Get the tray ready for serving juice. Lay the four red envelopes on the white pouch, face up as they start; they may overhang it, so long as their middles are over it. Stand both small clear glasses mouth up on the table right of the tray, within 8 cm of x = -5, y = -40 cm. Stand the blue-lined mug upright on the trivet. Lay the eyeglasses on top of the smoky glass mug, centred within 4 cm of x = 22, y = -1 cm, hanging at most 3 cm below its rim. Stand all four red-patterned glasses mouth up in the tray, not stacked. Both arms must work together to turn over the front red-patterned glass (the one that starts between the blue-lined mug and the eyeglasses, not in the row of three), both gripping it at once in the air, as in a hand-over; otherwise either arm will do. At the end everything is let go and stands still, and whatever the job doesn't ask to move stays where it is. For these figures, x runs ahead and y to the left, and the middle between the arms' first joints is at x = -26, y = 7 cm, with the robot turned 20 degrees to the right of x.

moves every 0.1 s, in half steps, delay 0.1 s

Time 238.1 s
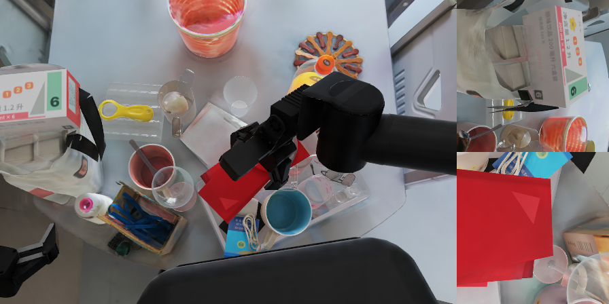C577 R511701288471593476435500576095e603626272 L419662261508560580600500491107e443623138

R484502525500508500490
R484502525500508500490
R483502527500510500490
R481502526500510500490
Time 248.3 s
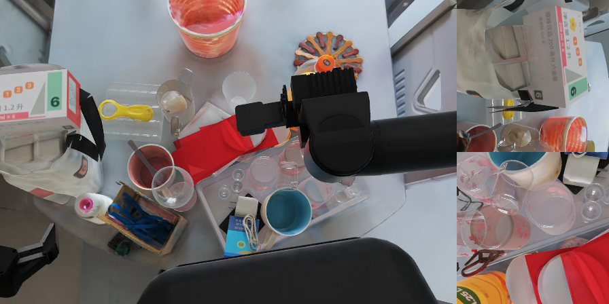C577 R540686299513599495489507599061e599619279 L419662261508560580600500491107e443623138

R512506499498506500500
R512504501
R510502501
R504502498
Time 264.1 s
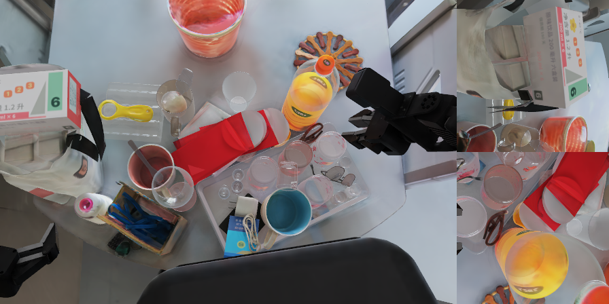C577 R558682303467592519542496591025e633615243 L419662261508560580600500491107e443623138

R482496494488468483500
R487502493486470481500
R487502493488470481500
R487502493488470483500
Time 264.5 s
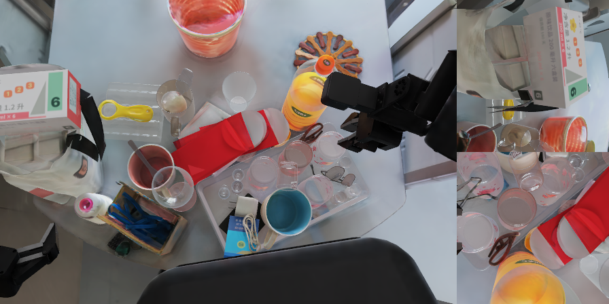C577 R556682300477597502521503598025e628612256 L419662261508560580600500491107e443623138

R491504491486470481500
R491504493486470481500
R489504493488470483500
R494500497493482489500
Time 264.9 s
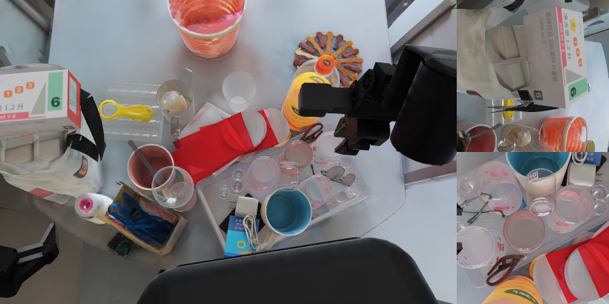C577 R554684298491599488500513599025e622608267 L419662261508560580600500491107e443623138

R494502497493482489500
R493504493491478487500
R493504493491480487500
R494502495493482489500
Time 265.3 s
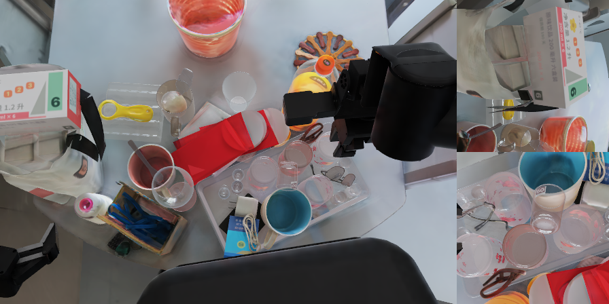C577 R553684296502598480488520597025e617604274 L419662261508560580600500491107e443623138

R494502497493482489500
R494502495491482489500
R494502497495488491500
R496502498495488491500
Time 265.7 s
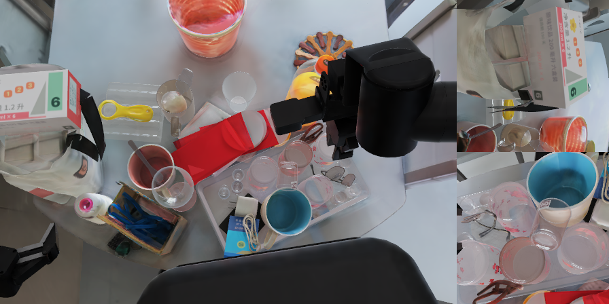C577 R552685295511596475478527594025e611602279 L419662261508560580600500491107e443623138

R495502493493484491500
R494502495493482489500
R494502495493486491500
R494502495493486491500
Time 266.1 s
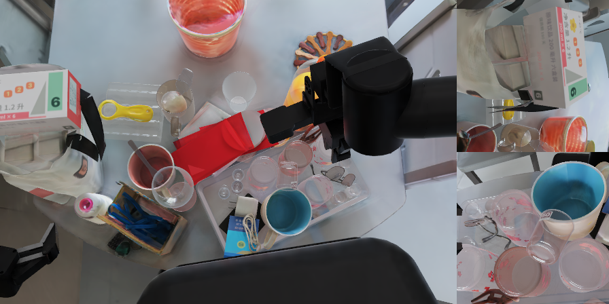C577 R551686293520594472471533590025e606600283 L419662261508560580600500491107e443623138

R494502495493484489500
R494504495493482489500
R496502498495488493500
R498502498497490494500e477486514
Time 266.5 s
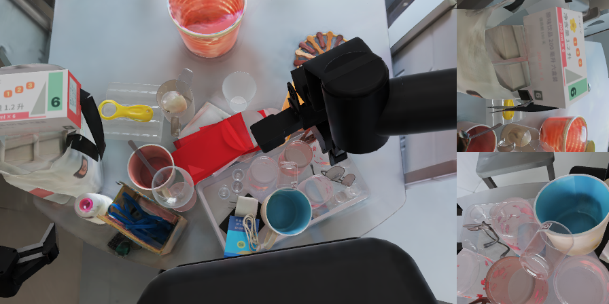C577 R551686292529591469464540584025e601598286 L419662261508560580600500491107e443623138

R496502498497490494500e475484514
R496500500498494496500
hold
hold
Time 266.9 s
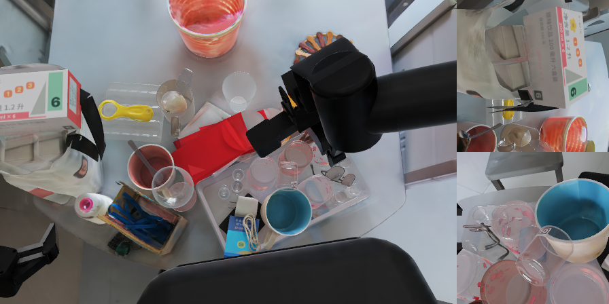C577 R550687292533589469461543582025e598597288 L419662261508560580600500491107e443623138

hold
R500504498
R502508496
R507518493498500500495
R509526489498500500495
R509520493
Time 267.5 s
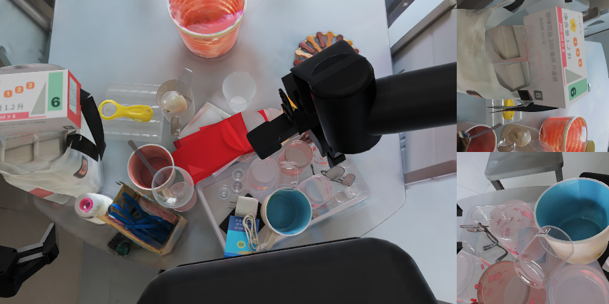C577 R551689291534589469461543581023e598598288 L419662261508560580600500491107e443623138

R509520493
R509524493
R509520491
R509520491
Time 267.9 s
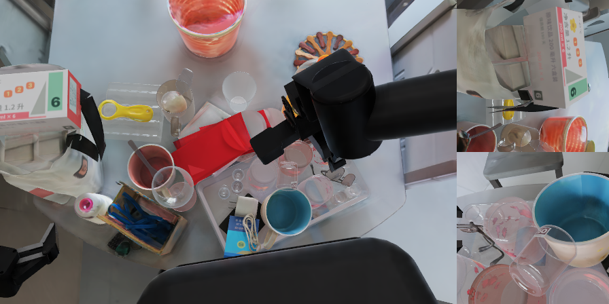C577 R552693290534589468462544581021e598600287 L419662261508560580600500491107e443623138

R509524493
R507518493
R505514494
R504512496
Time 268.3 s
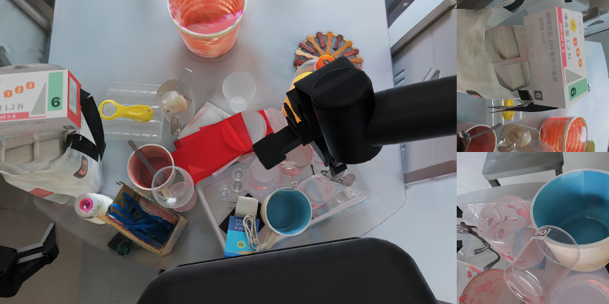C577 R554696288534589468462544581021e599602286 L419662261508560580600500491107e443623138

R504510496500500500479
R502504498500500500479
R500502498500500500489
hold
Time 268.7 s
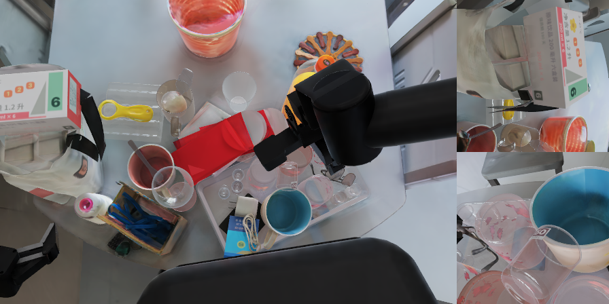C577 R554697288534589468462544581005e599602286 L419662261508560580600500491107e443623138

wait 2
R500498500
R500494502
R498482504
R495472506
R495478506
R495476506
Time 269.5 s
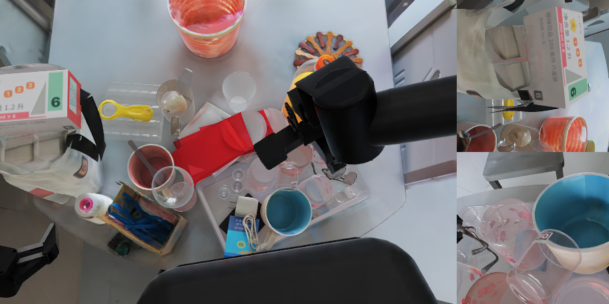C577 R554694288534588468462544581005e599601286 L419662261508560580600500491107e443623138

R498470504
R495466506
R495468506
R496476504
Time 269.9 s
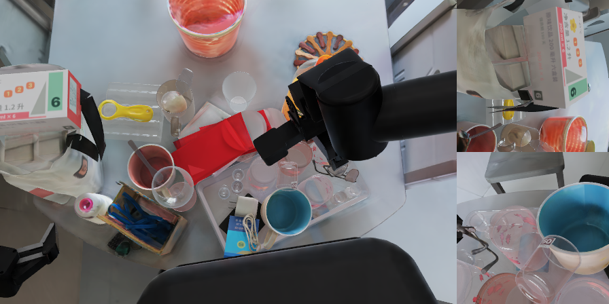C577 R554689289534588468462544581005e600598287 L419662261508560580600500491107e443623138

R498476504
R496472502
R496468504
R496466504
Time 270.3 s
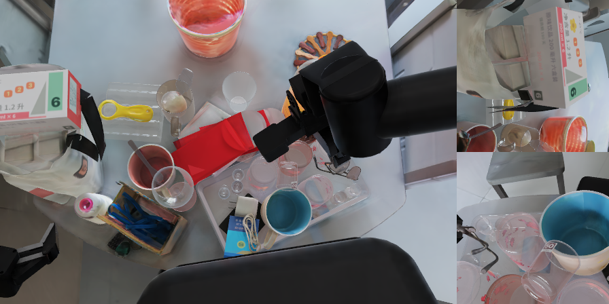C577 R553685289534588468462544581005e600595287 L419662261508560580600500491107e443623138

R495466506
R496476504
R498478504e498474504
R498472502e497470506
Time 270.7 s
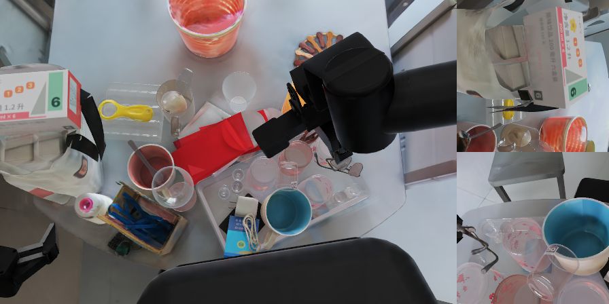C577 R553679290534588468462544581005e601592287 L419662261508560580600500491107e443623138

R495466506
R496468504
R498474502
R498474504
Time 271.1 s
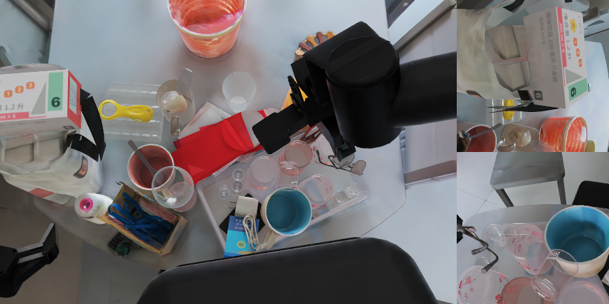C577 R552674290534588468462544581005e601587288 L419662261508560580600500491107e443623138

R496472502
R496480502e496476504
R498492502e496482504
R500496502
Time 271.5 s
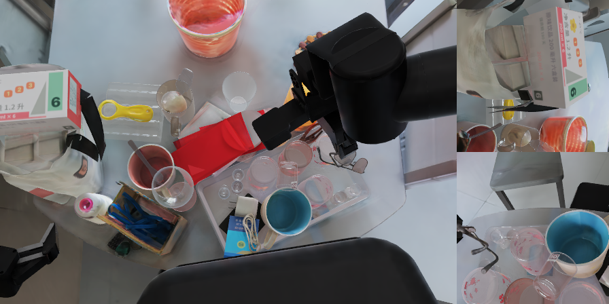C577 R552670290534589468462544581005e601584288 L419662261508560580600500491107e443623138

hold
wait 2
R494500501504494502496
R488500503508492503496
R480498504511486507496
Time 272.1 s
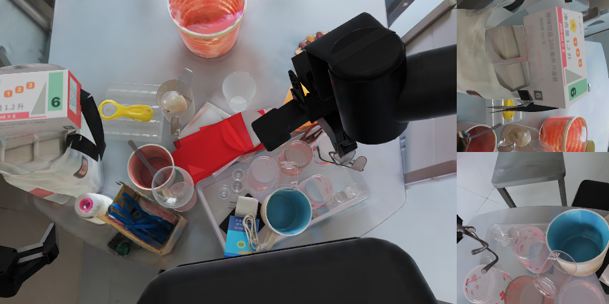C577 R551670291534589470460542581005e600583288 L419662261508560580600500491107e443623138

R473498506515484509496
R476498504513486507496
R474498504515484507496
R469498505517482510496
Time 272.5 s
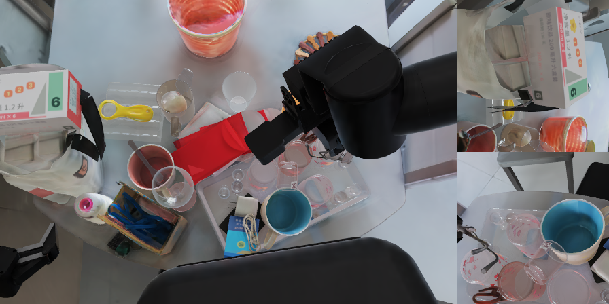C577 R546670292531593483450531580005e599583289 L419662261508560580600500491107e443623138

R472498501515484509496
R474498504515484507496
R472498503517482508496
R472498503517482510496
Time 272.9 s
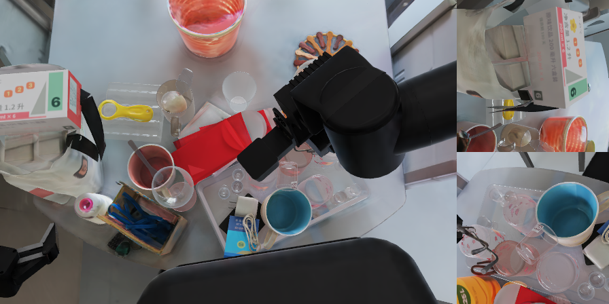C577 R540670293526597498438518577005e597582289 L419662261508560580600500491107e443623138

R474498504515482509496
R474498504517482508496
R472498503517484508496
R472500501515484509496
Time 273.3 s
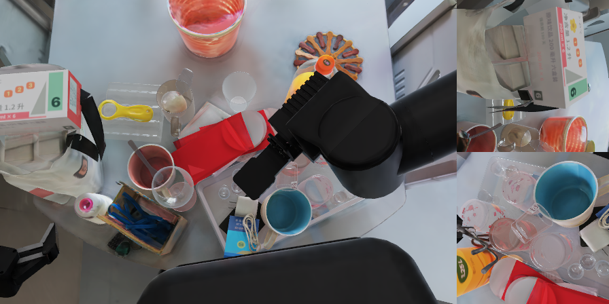C577 R535670294519597513428504570005e594581290 L419662261508560580600500491107e443623138

R472500503515482509496
R474498504515482507496
R474498504517484508496
R472498503517484510496
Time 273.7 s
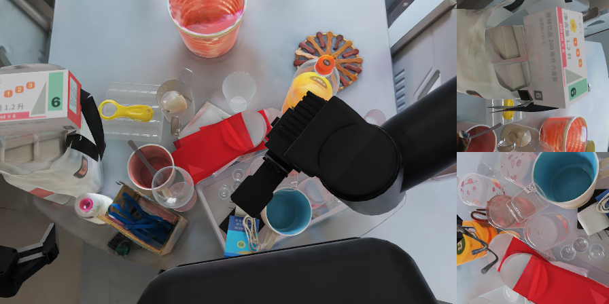C577 R529669295510596527421492560005e591581291 L419662261508560580600500491107e443623138

R474500502515482507496
R474500504515482507496
R472498503517482508496
R474498502517484508496
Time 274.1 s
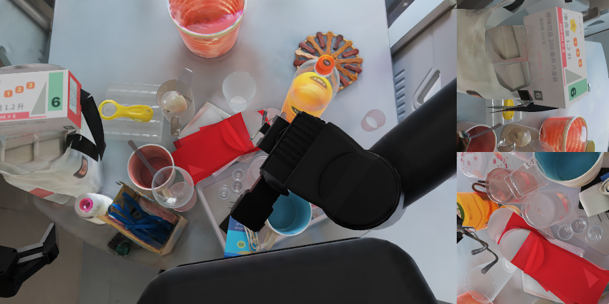C577 R522669296500592539415479548005e587580293 L419662261508560580600500491107e443623138

R474500502515484507496
R474502504515484507496
R473502506515484507496
R486504503510490505496
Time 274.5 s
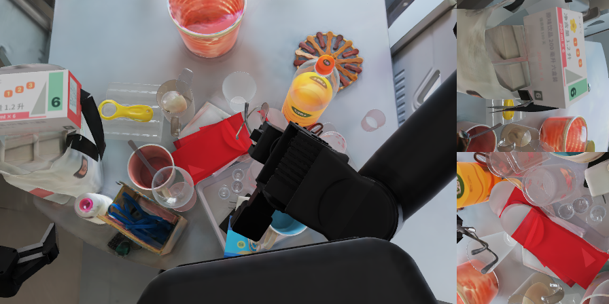C577 R516669298489586549412469535005e582580294 L419662261508560580600500491107e443623138

R485506507508490505496
R479508510510488505496
R477510512514488505496
R477510512514488505496e490524501
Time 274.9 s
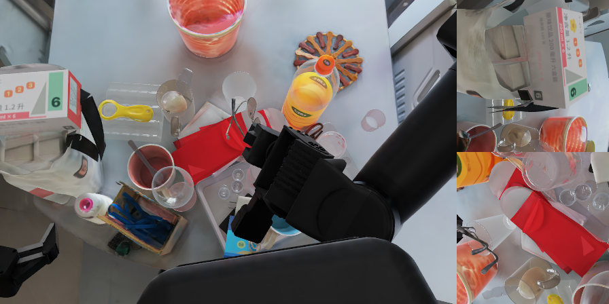C577 R512670299481582554411463525005e580581294 L419662261508560580600500491107e443623138

R479514512512488505496e498526500
R485520513510492505496
R479516514510490505496
R477514514510488505496
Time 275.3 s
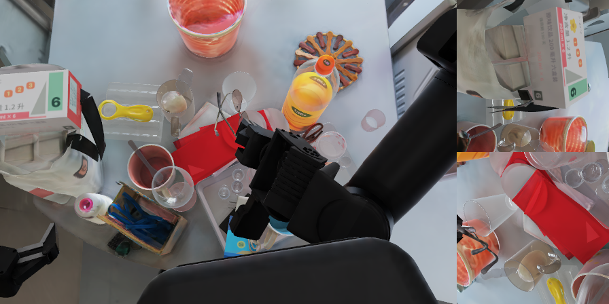C577 R507672302472576559411457514005e577584294 L419662261508560580600500491107e443623138

R483510512510492505496
R483512510510492505496
R479512512510490505496e506528499
R479514514510490505496e510532497
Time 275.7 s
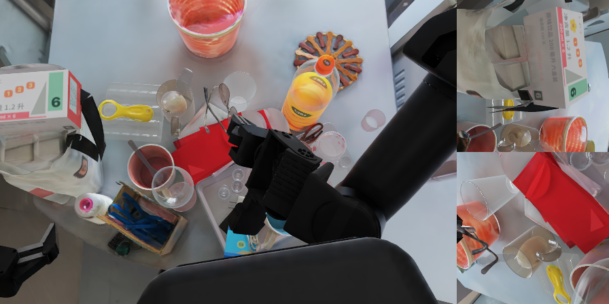C577 R502673304465570562412452504005e575587295 L419662261508560580600500491107e443623138

R484518517510492505496
R485514511508492503496
R481512510510490503496
R477510512512490505496e509530495
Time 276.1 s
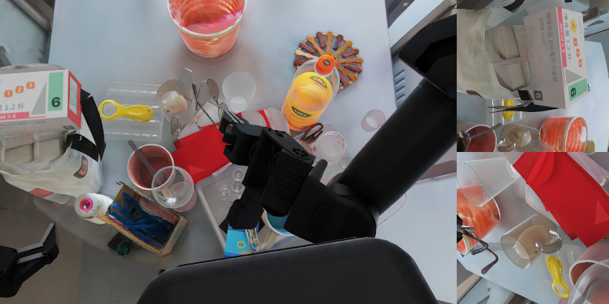C577 R499676307458565564414450495005e576591294 L419662261508560580600500491107e443623138

R479514514510490505496e515536493
R482518516509492507496
R483510514509492507496
R483512510508492505496
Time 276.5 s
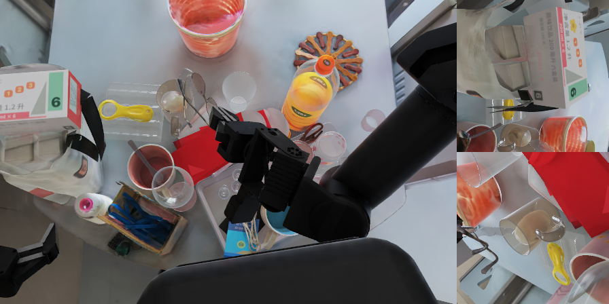C577 R494678310451557565417447484005e577596293 L419662261508560580600500491107e443623138

R479512512510490505496
R477514514512488505496e507530493
R479516512512490505496e511534491
R487512515508494505496
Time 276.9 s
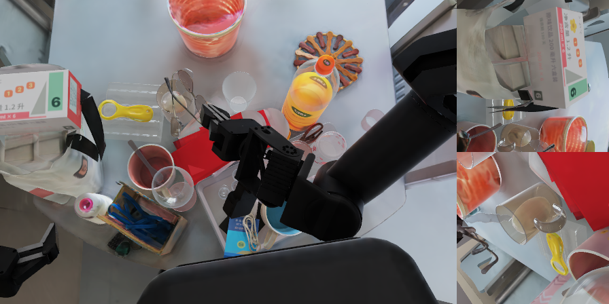C577 R489680312443551565421445473005e576600293 L419662261508560580600500491107e443623138

R483512512506494503496
R483512514508496503496
R483514512506494505496
R483514510506494505496e505524492
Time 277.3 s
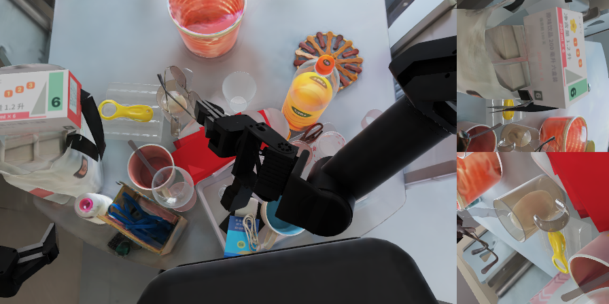C577 R486682314439546565424445467005e576604292 L419662261508560580600500491107e443623138

R489512513506498503496
R493510509
R491510507502498502496
R489510507
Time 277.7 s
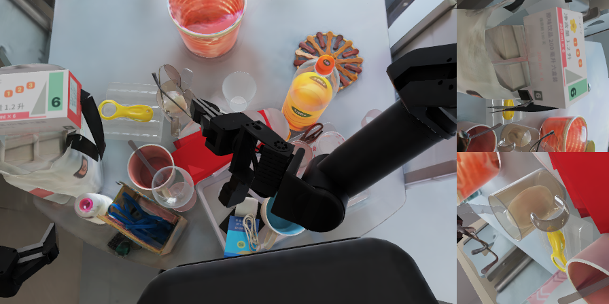C577 R483685316437543564425445463005e576608290 L419662261508560580600500491107e443623138

R493512507
R493510505
R493508505e509516493
R493508505e509516493
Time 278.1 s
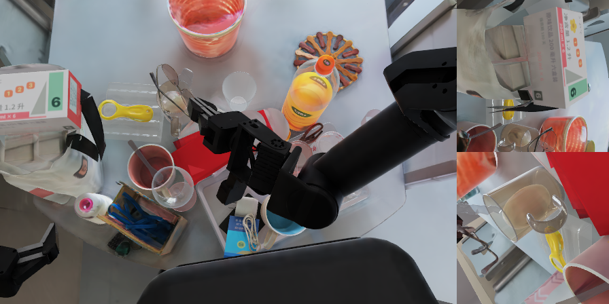C577 R482687317436542564426444462005e575610290 L419662261508560580600500491107e443623138

R499508510
R497508508
R495506508
R493506505
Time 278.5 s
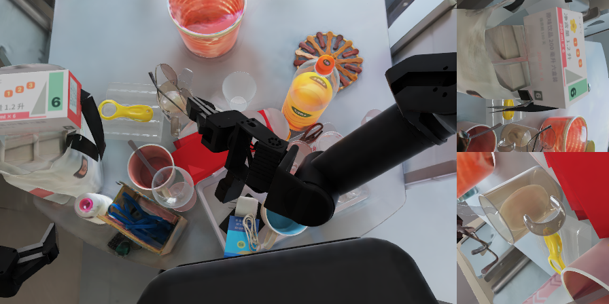C577 R481688318436542564426444463005e576612289 L419662261508560580600500491107e443623138

R496504504
R498506504
R496506504e509514493
R495508506e509516493
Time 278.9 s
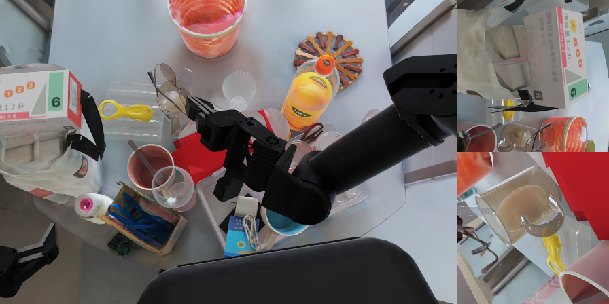C577 R480690319436542564426444462005e575613289 L419662261508560580600500491107e443623138

R499508508
R497508508
R498504504
hold
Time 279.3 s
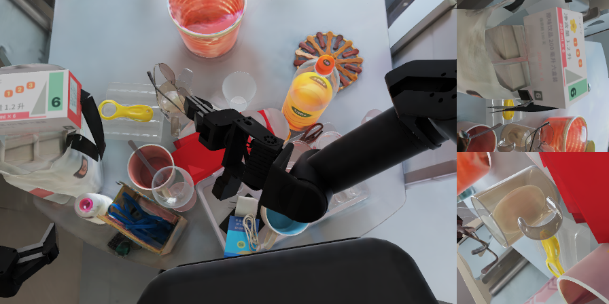C577 R480691320436542564426444463005e576615288 L419662261508560580600500491107e443623138

hold
hold
R498504502
R498506502502498500496
R498510502
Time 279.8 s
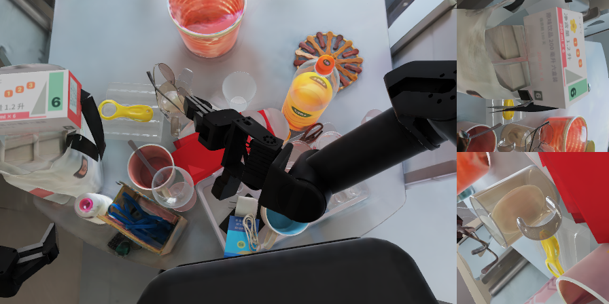C577 R480691320436542564426444463005e576615287 L419662261508560580600500491107e443623138

R500508500
R500510498
R500510500
R500512500e507516491
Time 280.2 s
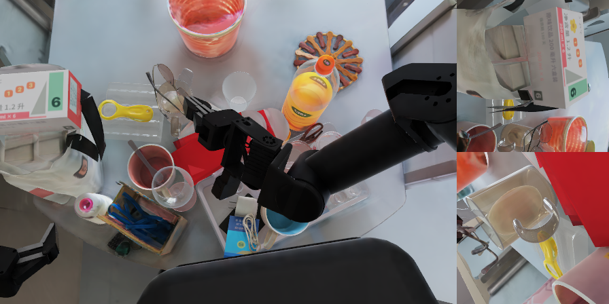C577 R479693320435542564426445462005e575616287 L419662261508560580600500491107e443623138

R502512500e509516491
R506512505
R502512502
R502512500
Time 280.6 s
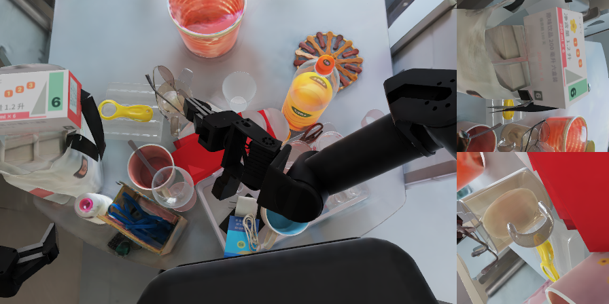C577 R479695320435541564426444461005e576619286 L419662261508560580600500491107e443623138

R502510498
R502508498
R502506498
R502506498
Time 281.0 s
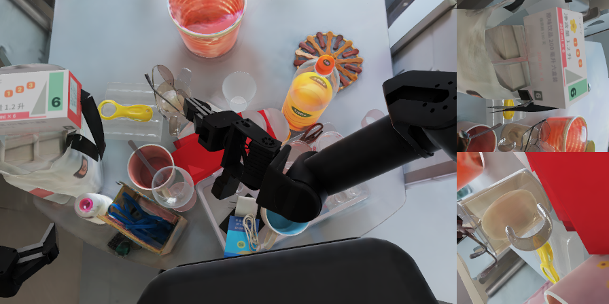C577 R479695320435541564426444461005e576619285 L419662261508560580600500491107e443623138

R502506498
R502506498
R502506498
R502506498
R502504498
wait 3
R502502500500500500514
R502502500500500500513
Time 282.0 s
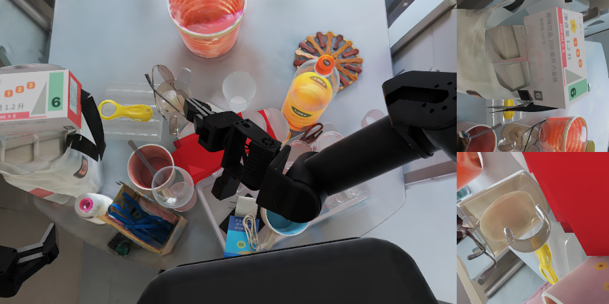C577 R479696320435542564426445462006e576619285 L419662261508560580600500491107e443623138

R500496502500500502510
R497492506
R498492504
R498494502
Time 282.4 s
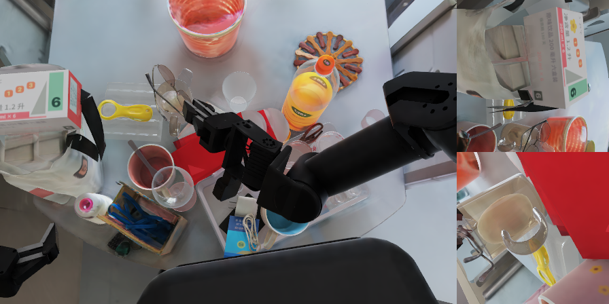C577 R480697320436542564426444462016e576620285 L419662261508560580600500491107e443623138

R498496502
R500494498
R507494495
R513492487
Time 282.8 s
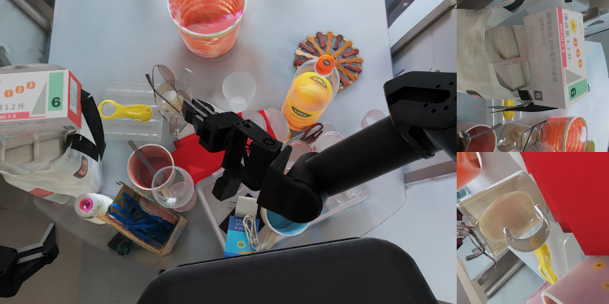C577 R480696320435542564427444462016e577619285 L419662261508560580600500491107e443623138

R520492482
R515494485
R515492487
R518486484
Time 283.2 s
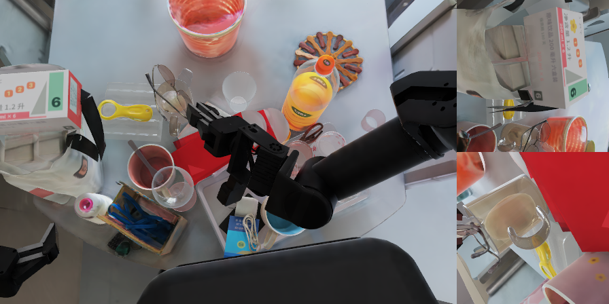C577 R482694317435541564427444462016e579618286 L419662261508560580600500491107e443623138

R520484482
R513490487
R513488489
R515482487
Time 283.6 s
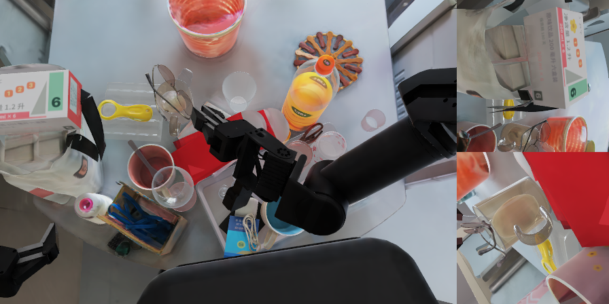C577 R485691314435541564427444462016e582616286 L419662261508560580600500491107e443623138

R517480486
R515480485500500498500
R515480485
R513484489e520494498
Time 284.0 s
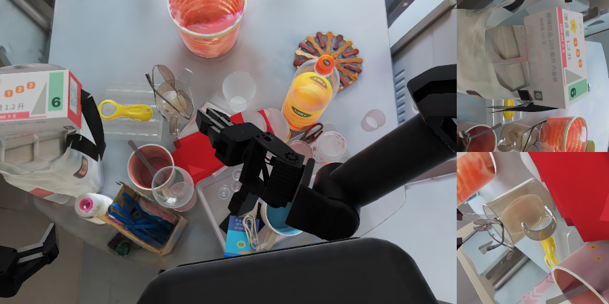C577 R488687311435542564426444462016e584613287 L419662261508560580600500491107e443623138

R517490490498502496507e520496496
R521492486496504496507
R520490482498502496505
R524492484498502496500
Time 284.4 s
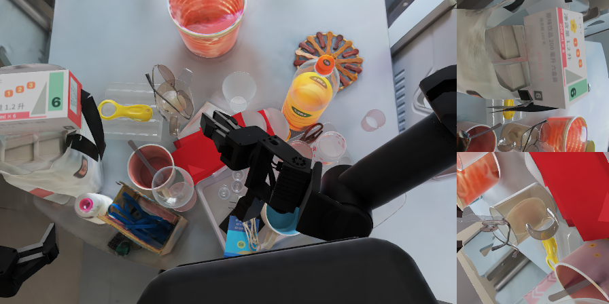C577 R491684309437544564424446463022e588612287 L419662261508560580600500491107e443623138

R526492482498502496500
R526490482498502496500
R519494488498502496500
R519498488496502496510
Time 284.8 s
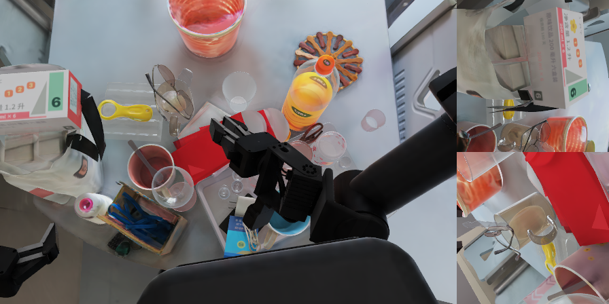C577 R496682306440546565422447465022e590609287 L419662261508560580600500491107e443623138

R524502484497502494510
R528502483497504492507
R526502482497504492500
R526502482497502494500
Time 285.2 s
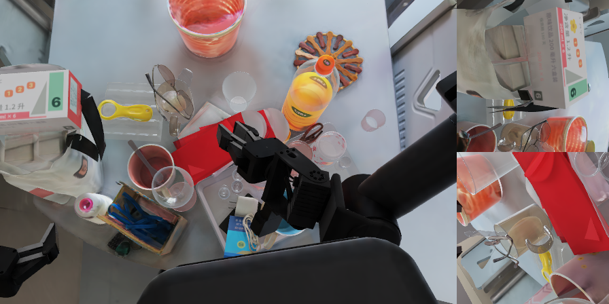C577 R500682303443550565419450468032e592608287 L419662261508560580600500491107e443623138

R526502484497502494500
R528502485497504494500
R524502484497504494500
R524504484497502494510
